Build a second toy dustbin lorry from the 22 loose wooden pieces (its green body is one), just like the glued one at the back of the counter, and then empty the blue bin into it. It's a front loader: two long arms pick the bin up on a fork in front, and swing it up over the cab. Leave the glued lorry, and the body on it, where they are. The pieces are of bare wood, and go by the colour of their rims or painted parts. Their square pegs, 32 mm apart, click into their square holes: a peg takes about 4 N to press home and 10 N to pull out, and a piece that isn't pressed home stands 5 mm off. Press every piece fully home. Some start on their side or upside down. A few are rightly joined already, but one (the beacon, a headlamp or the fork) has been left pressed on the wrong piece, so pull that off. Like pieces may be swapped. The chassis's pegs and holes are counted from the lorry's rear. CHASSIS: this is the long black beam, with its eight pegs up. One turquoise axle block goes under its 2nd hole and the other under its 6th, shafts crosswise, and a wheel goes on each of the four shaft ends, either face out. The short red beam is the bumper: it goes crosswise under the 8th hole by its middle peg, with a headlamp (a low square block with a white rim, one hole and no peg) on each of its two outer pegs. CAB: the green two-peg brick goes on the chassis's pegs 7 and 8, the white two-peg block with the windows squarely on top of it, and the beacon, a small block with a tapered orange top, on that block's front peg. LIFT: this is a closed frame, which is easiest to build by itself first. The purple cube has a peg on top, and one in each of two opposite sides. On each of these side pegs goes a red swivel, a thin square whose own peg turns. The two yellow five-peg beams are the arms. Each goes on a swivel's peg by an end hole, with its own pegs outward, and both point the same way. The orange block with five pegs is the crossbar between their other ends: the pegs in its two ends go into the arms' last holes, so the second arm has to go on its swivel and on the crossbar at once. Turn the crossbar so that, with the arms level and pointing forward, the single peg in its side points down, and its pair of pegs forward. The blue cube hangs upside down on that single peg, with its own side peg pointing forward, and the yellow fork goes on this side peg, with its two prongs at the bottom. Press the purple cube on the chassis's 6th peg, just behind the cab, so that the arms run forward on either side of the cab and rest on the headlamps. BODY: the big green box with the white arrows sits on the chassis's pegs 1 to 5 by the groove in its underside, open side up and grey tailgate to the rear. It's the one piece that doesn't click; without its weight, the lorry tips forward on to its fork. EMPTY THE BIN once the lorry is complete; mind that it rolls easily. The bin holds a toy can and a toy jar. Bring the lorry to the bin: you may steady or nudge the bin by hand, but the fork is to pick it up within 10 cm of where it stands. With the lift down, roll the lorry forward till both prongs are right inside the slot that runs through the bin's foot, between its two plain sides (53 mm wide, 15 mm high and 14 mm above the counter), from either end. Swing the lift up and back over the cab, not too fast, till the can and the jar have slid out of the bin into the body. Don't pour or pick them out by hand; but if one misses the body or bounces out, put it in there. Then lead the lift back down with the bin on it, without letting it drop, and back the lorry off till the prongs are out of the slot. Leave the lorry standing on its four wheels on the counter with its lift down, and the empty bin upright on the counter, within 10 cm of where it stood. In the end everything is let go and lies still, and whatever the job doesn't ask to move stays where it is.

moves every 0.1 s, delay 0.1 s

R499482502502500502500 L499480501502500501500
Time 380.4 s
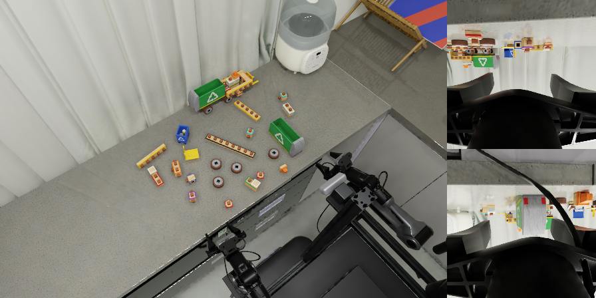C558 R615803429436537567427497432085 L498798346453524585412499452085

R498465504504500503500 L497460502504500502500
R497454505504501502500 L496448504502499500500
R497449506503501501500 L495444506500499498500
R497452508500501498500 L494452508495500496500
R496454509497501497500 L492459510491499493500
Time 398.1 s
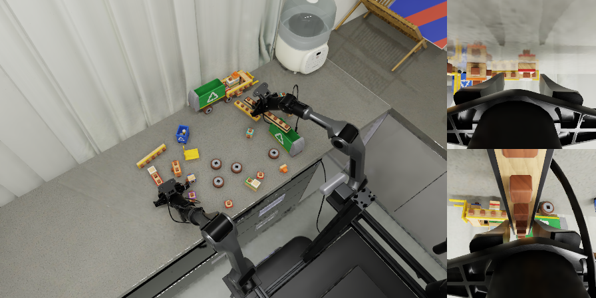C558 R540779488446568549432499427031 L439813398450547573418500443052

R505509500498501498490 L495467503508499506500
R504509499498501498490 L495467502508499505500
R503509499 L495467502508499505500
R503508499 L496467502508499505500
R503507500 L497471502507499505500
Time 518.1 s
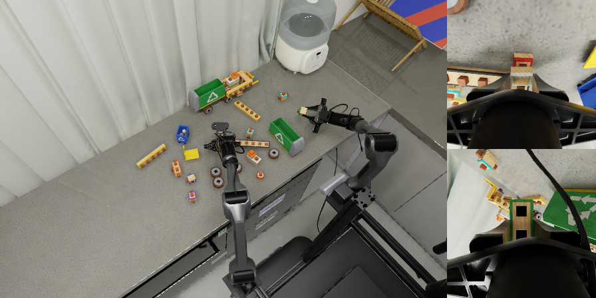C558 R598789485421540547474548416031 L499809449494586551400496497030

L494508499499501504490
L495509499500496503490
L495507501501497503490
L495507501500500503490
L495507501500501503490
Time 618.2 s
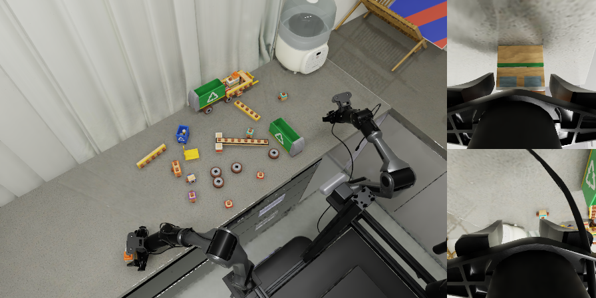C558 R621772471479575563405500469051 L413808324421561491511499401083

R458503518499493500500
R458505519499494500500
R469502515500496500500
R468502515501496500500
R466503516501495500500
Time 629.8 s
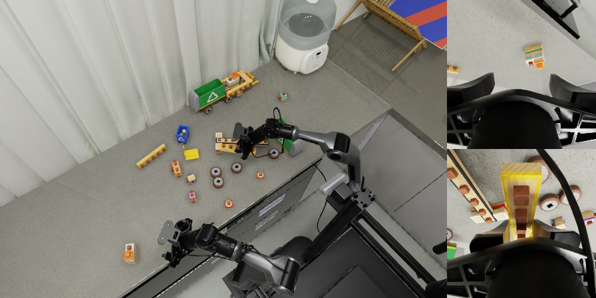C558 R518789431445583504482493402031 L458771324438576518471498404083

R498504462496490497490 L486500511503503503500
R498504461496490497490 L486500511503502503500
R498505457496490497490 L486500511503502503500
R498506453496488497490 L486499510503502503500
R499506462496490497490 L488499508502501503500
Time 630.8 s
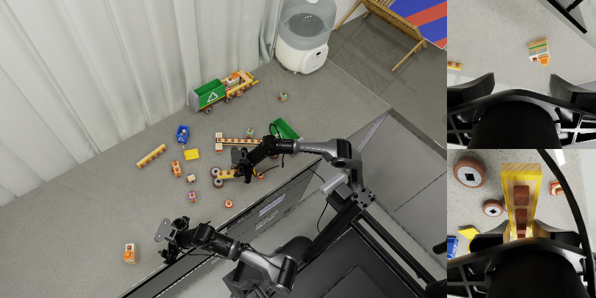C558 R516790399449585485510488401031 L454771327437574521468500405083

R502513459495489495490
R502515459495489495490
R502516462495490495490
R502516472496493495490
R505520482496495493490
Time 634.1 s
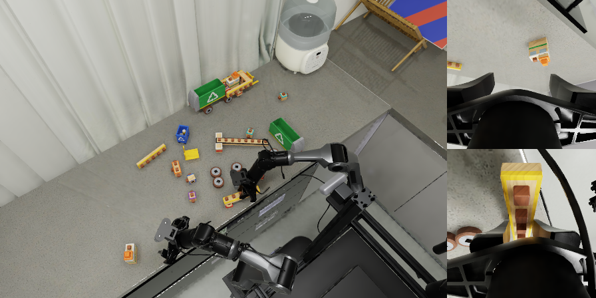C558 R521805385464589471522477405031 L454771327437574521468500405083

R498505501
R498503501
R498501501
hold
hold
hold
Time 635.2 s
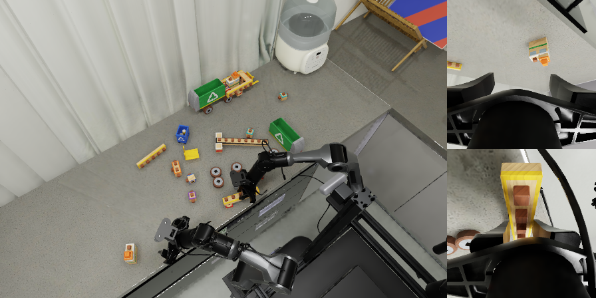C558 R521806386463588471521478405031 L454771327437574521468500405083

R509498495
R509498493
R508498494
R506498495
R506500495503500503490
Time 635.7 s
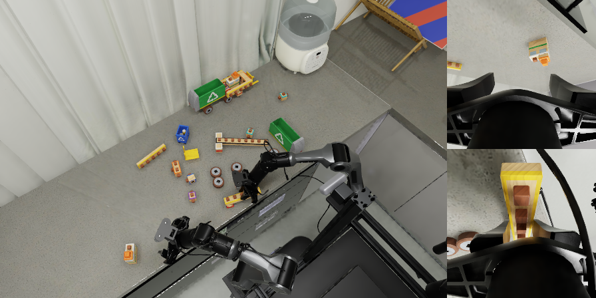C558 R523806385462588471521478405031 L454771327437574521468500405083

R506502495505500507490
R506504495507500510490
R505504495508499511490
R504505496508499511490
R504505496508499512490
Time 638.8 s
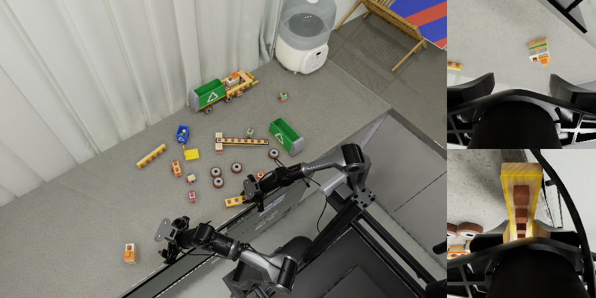C558 R524811384440578484526500403031 L454771327437574521468500405083

R522529500500491486490
R521526498497496487490
R521525495494501486490
R522524496500506485490
R523524498506509484490
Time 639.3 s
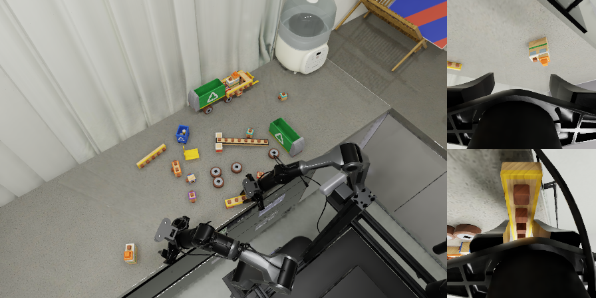C558 R524812384442580483527499404031 L454771327437574521468500405083

R523527501506511489490
R524531503504511495490
R523529503501503492490
R522526503499496487490
R521525504499492486490
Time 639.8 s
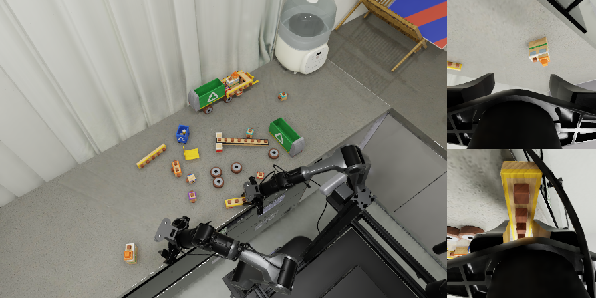C558 R525812383439579487520500402031 L454771327437574521468500405083

R521525503499491487490
R513515501500495492490
R506506500500499497490
R503502500499501499490
R499499500499501501490
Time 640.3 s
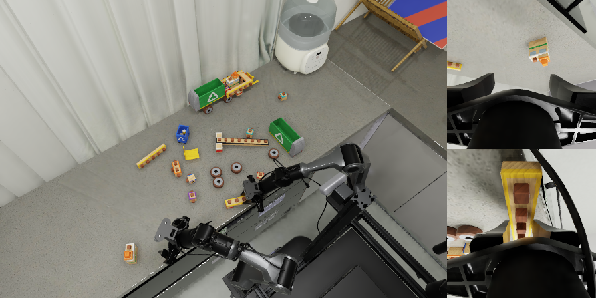C558 R525812383440579485525500403031 L454771327437574521468500405083

hold
hold
hold
hold
R501488500 L500505507500507499468
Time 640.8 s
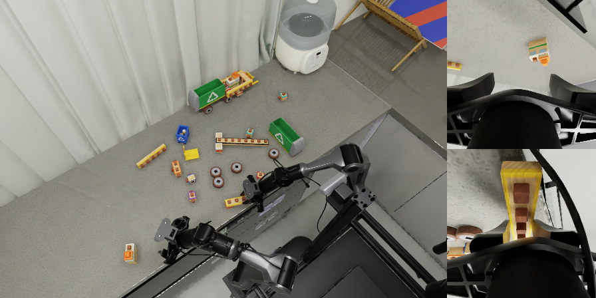C558 R524812384440578485524500403031 L454771327437574521468500405083

R501475500 L500510515499514499468
R506463505500504500490 L499515523499518499483
R509452511500508502490 L499520528499517499500
R509446515500510504490 L499521529500515499500
R512450522500511504490 L499521530500515498500
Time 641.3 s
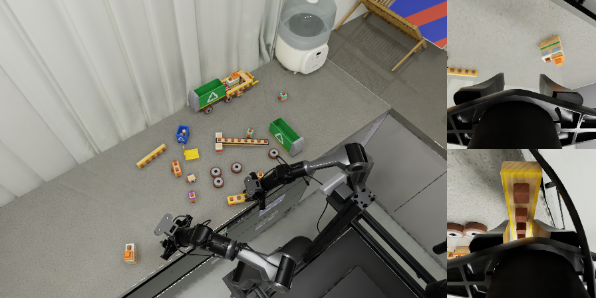C558 R528802386441580489517498401031 L454776335443576532448497414052

R517457528500512503490 L499521531501515498500
R520462534500512503490 L500521532501515498500
R515472527501509503490 L501515524501511499500
R517478528501509502490 L501515524501510499500
R521482532501510501490 L501517527502511499500
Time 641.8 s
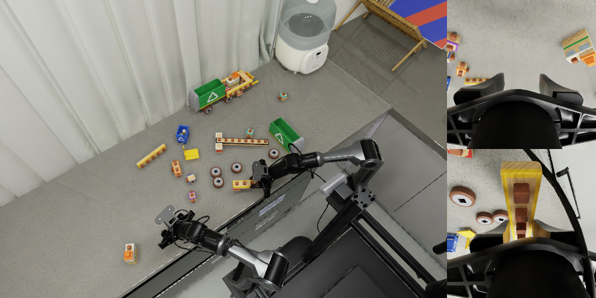C558 R533792395439579496505498400031 L454782344450577540435496424052

R525480538501511501490 L502520531502513498500
R519483529501508501490 L502515524502510498500
R520485529502508501490 L502514524502510499500
R522486532502509501490 L502516527502511499500
R526486538501511500490 L503518531502513498500
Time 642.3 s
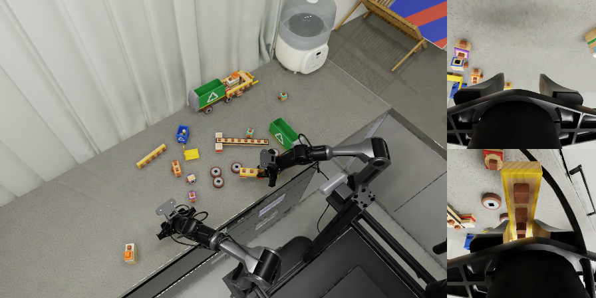C558 R543787408439579505491498400031 L453790355459578547422496438052

R520489529501508500490 L503514523502509498500
R520490529501508501490 L504513523502509498500
R523491531501508501490 L503513525502510498500
R526491536501510500490 L503515529502513498500
R520492527501507500490 L503508523503510499500
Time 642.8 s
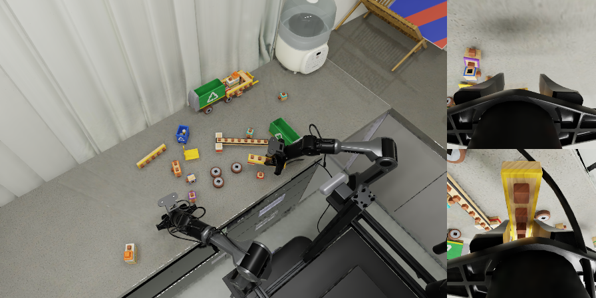C558 R550784420439578512479498402031 L454797363468580551413497450052

R520494528501508500490 L502505523503510500500
R523495531501508500490 L502505525503510499500
R527495536501510500490 L503508528503512499500
R520495527501507500490 L504504522503509499500
R520496527501507500490 L504502519503509498500
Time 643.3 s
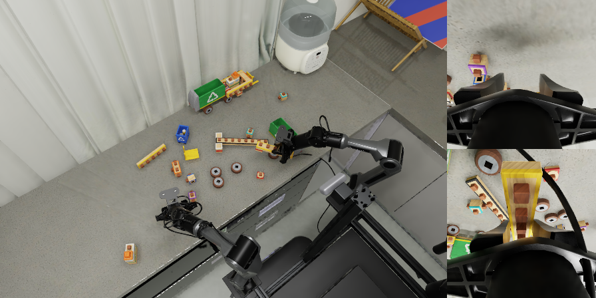C558 R559782432441578520467499405031 L453803371477581554406497466052

R522497530500508499490 L504500518503510498500
R527497535500510499490 L505501519503513498500
R520498526500507500490 L508500514503510497500
R520498526500507500490 L509496509504506496500
R522499530500508500490 L509493506504502496500
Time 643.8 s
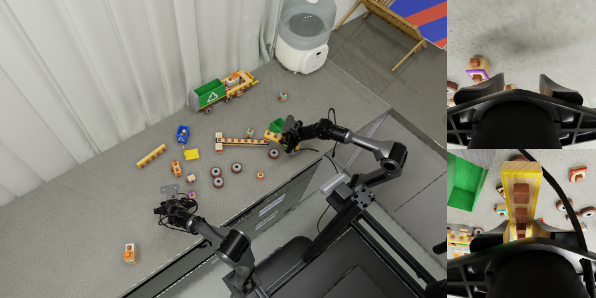C558 R567781443444578526458499409031 L452806376484581556402496478052

R526499535500510500490 L509491504504500496500
R520499526500507500490 L509491503504500496500
R520500526500507500490 L509492503504500496500
R522502529500508500490 L507492503503500497500
R526502534500510500490 L504493501
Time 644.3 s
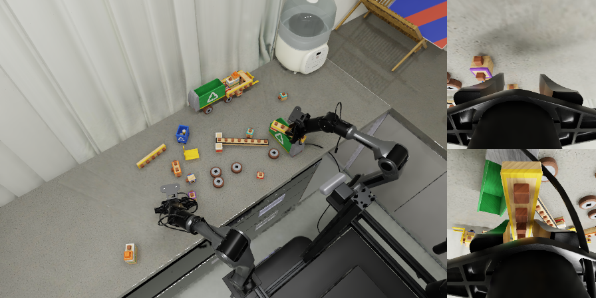C558 R576781455447578533447500415031 L454805377487580558402499479052

R519503526500508500490 L502495500
R518505527499508500490 L501498500
R519506532499509500490
R523507538500511500490
R515502529501508501490
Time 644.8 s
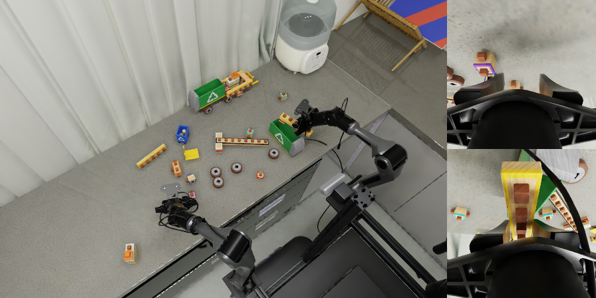C558 R587784468453579539436500424031 L454804377487580559402500479052

R515502530501509502490
R517504533501510502490
R520505535501511501490
R514503528501508501490
R510505523501507502490
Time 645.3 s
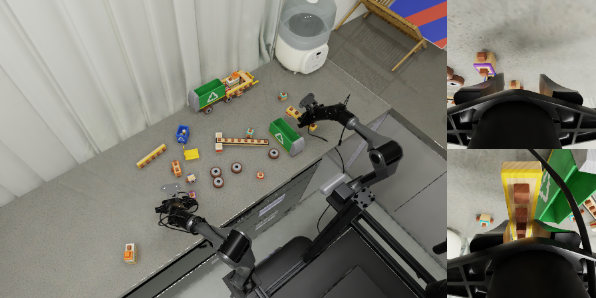C558 R594787478458580544427500432031 L454804377487580559402500479052

R509506520502507502490
R508508518502508502490
R508509515501508501490
R508510513500507501490
R507508511500505500490
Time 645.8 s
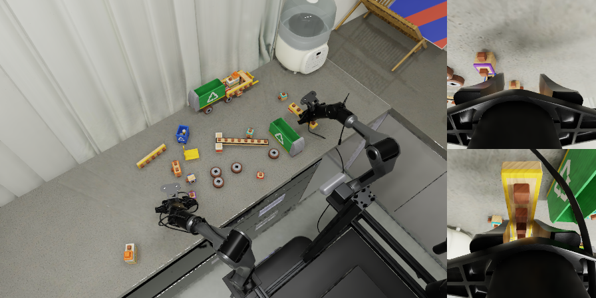C558 R596790482461578548422499438031 L454804377487580559402500479052

R507507510500505500490
R506507510500505500490
R507507510501505500490
R507506509501504500490
R505503507
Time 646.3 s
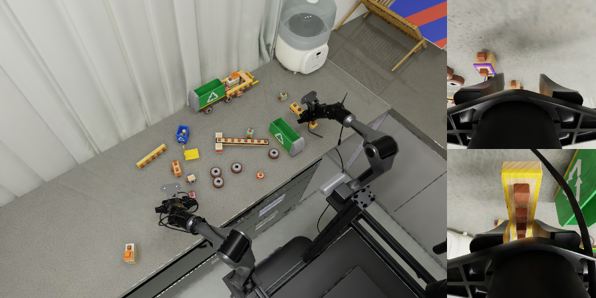C558 R598792484463579550419499441031 L454804377487580559402500479052

R504501506
R503501505
R503500505
R503500505
R503500505
R502500504
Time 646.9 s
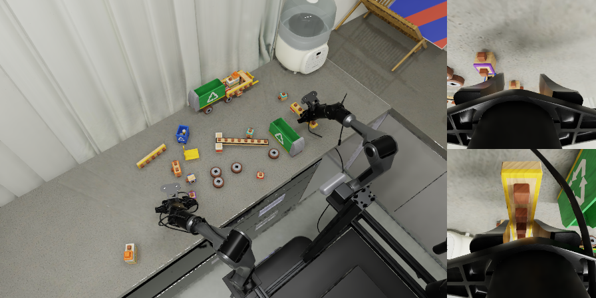C558 R598793485464579550418499442031 L454804377487580559402500479052

R501499502
hold
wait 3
L512501505
L524501509
L533502512
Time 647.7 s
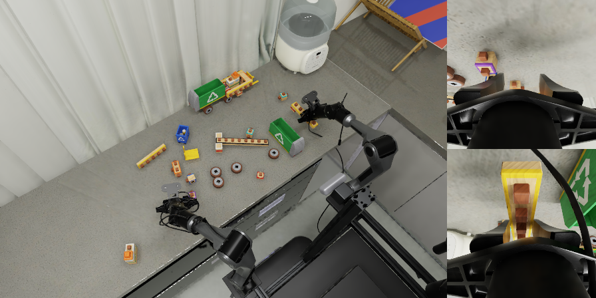C558 R599793486464579550418500442031 L458804379487579559402500479052

L535504512
L531507512
L526510512
L514516510
L503519508
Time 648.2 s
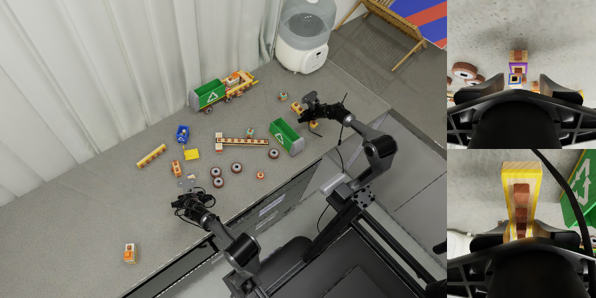C558 R599793486464579550418500442031 L471806384488580559402502478052

L497519507
L496519507
L497517505
L497515504
L498513503
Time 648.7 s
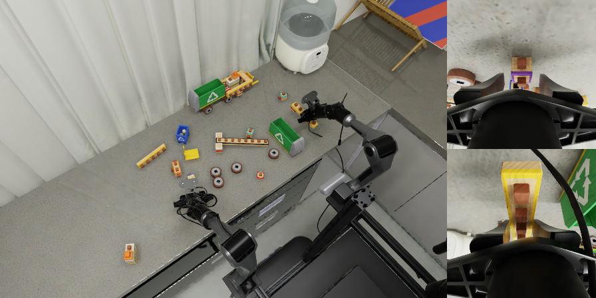C558 R599793486464579550418500442031 L470812386487579559403501478052

L498512503
L499512503
L499513503
L499510502
L499507501
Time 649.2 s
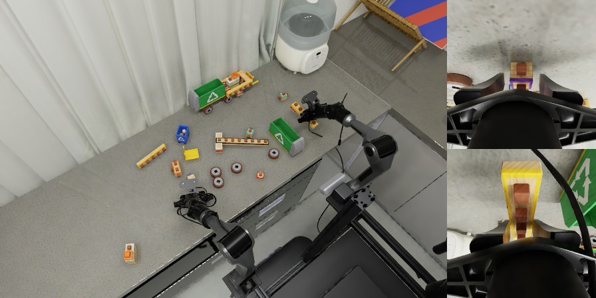C558 R599793486464578551418500442031 L470815388487579560403501477052

L500505500
L500505499
L500505499
L500505499
L500504500
L500502500
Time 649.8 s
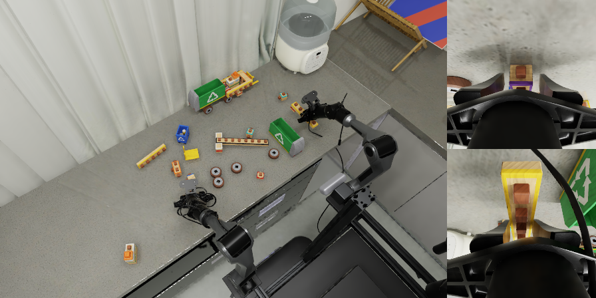C558 R599793486464578551418500442031 L470816388487580559402500478052

hold
hold
L500500499500501500460
L500500499500501500460
L500500499500500500463
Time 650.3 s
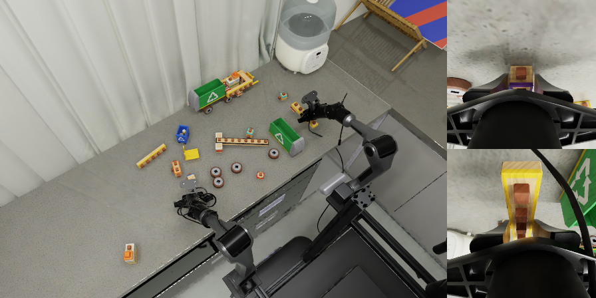C558 R599793486464578551418500442031 L470816388487580559402499479031

L499500500501499499470
L500500500501499499470
L500500499500499499470
hold
hold
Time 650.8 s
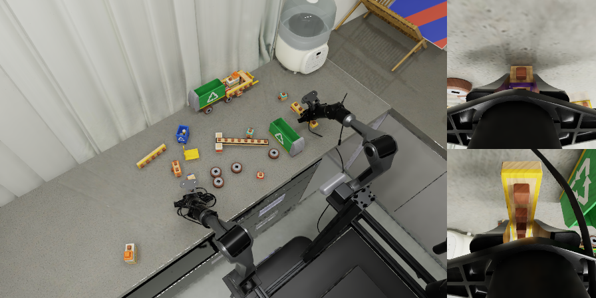C558 R599793486464578551418500442031 L470816388487579559402500479031

hold
hold
R498496498497505506490 L500491500
R496492496495510512490 L500481500
R493489492493513516490 L500467501
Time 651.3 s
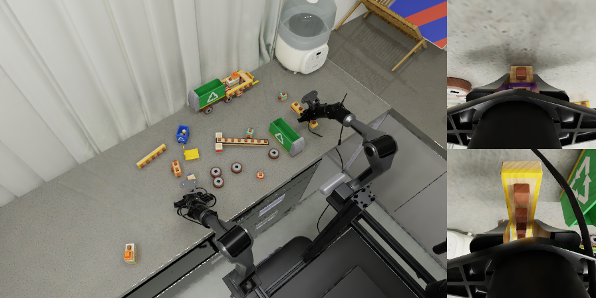C558 R598792486463578551416496446031 L470816387487581558402500478031

R491488488491513517490 L499455502
R492490489493510513490 L499461502
R490491488493509512490 L499460502502500501490
R488491485492508513490 L499458502
R488492485492507512490 L499460502
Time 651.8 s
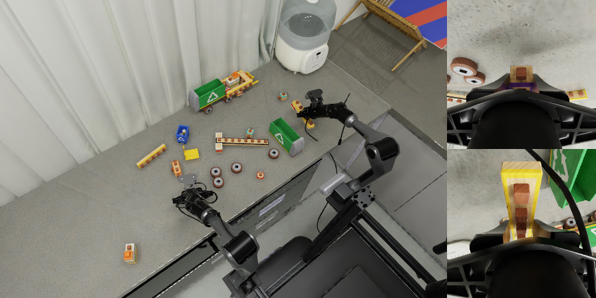C558 R596788483458575551411475462031 L470802387488581558402501479031

R485491482491508514490 L499472502
R483491480489509516490 L498484502
R480490477487510518490 L498491503
R479491475486509519490 L498491504503500502490
R478492474484509519490 L497491504503500502490
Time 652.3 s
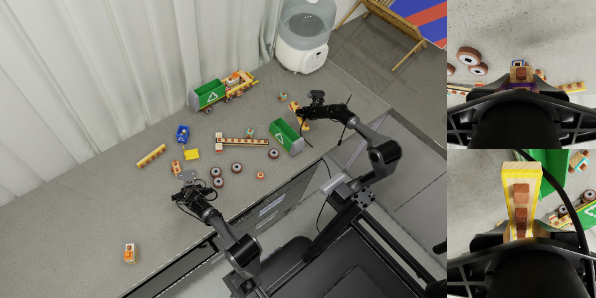C558 R590784477449571549414453479031 L470797387488581557402501479031

R478493473483509518490 L497491504503500502490
R478495471482508518490 L497492504503500502490
R478494471482508517490 L498494503
R477495470481507517490 L499496503
R477497469480507516490 L498497503
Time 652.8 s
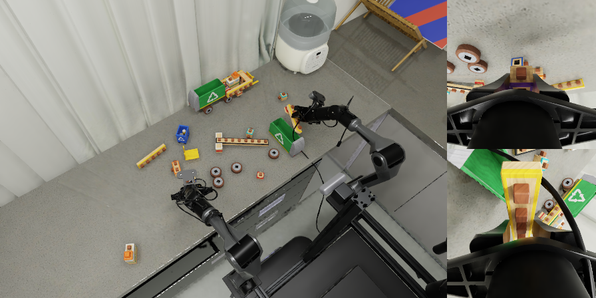C558 R582779469439566543427431502031 L470795387487580558402500479031

R477497469479506516490 L499498502
R477498469478506515490
R477498468477505514490
R476498467476505514490
R476497467476504513490
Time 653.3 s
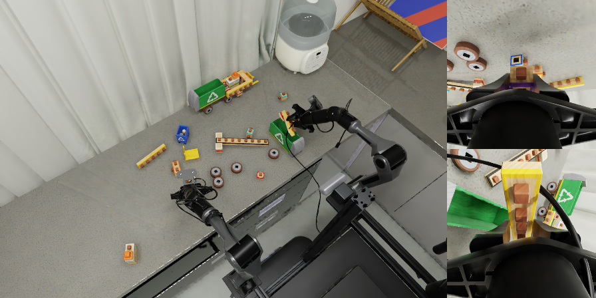C558 R574776459430563534446422532031 L470795388487579559402500479031

R476496467476504513490
R477495467475503513490
R476494467475503512490
R476494467474503511490
R476495468474502511490
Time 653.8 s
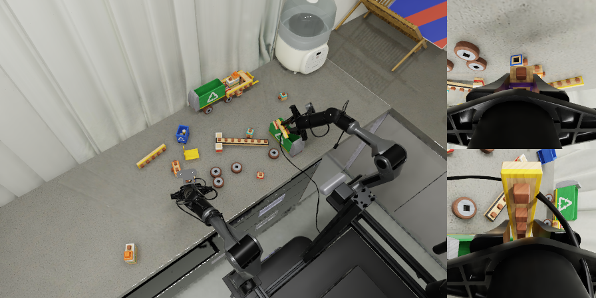C558 R567774451424560525461427556031 L470794388487579559402500479031

R477496467473501510490
R476498467472501509490
R477499468471501507490
R477500468470501507490
R478500468470500506490
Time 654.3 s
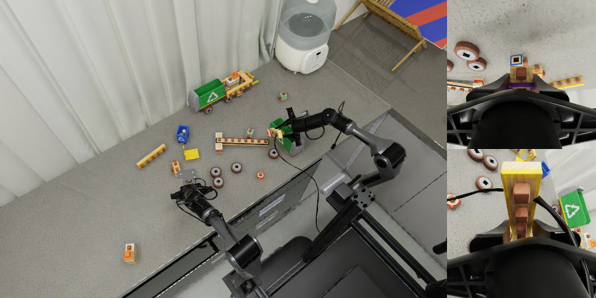C558 R559772442419556513473443578031 L470794388487579559402500479031

R478500467470500506490
R479500467470499505490
R480500467469499504490
R482500468469499504490
R484500470471499503490
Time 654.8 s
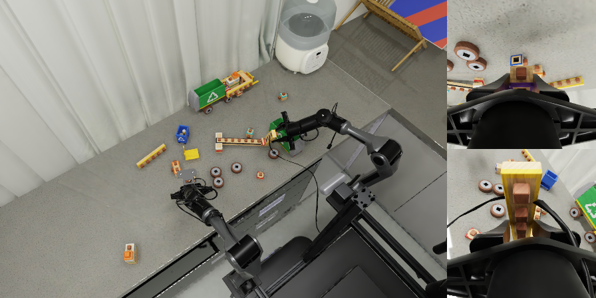C558 R552772435416554500483473595031 L470794388487579559402500479031

R487500474476498503490
R489501475478497502490
R490500475478497502490
R490500474477497502490
R492499476481496502490
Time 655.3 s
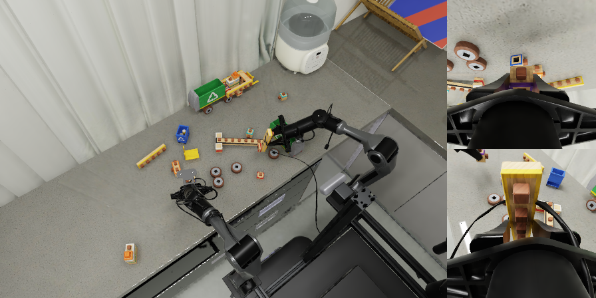C558 R549773433415553496489491599031 L470794388487579559402500479031

R493501477479497502490
R493503477476498501490
R494503477477497501490
R496502478482496501490
R498500478487494502490
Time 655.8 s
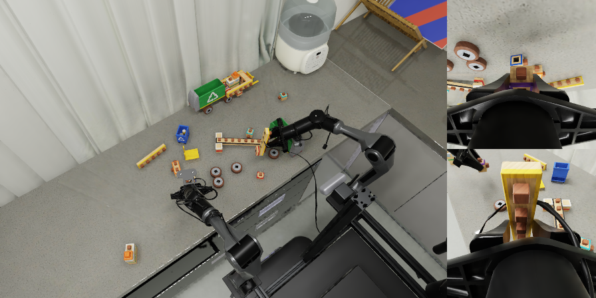C558 R547774432415552492494507600031 L470794388487579559402500479031

R498499479489494502490
R498499479489494502490
R499500479490494502490
R499500481491494501490
R500500486494495501490
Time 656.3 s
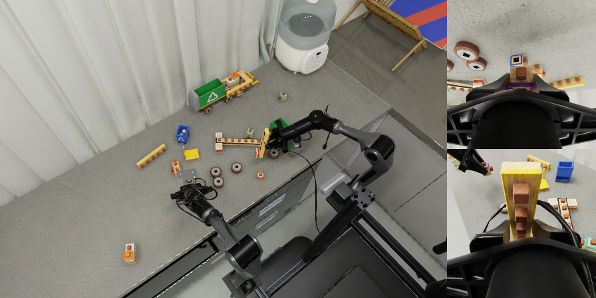C558 R547774429415551486492513599031 L470794388487579559402500479031

R500500491496496501490
R500499495
R500500498
hold
hold
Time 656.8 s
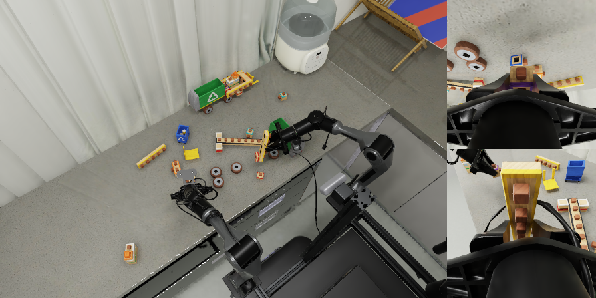C558 R547773426415549482488516598031 L470794388487579559402500479031

hold
L502495502500504507490
L505490503501508513490
L508488506501512518490
L510488507501514521490
